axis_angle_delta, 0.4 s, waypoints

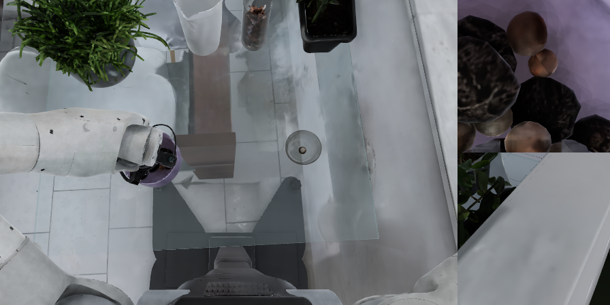R 563 -500 409, 72 41 -56, 50 -87 1, 80. L 316 241 65, 4 15 -99, -97 25 0, 29. Camera 157 12 855, 22 0 -97, 0 -100 0

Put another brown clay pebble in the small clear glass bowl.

left position: 0.1 0.3 -2.4; rotation: 0.47 -0.78 0.41 0.1; gripper: 2.9
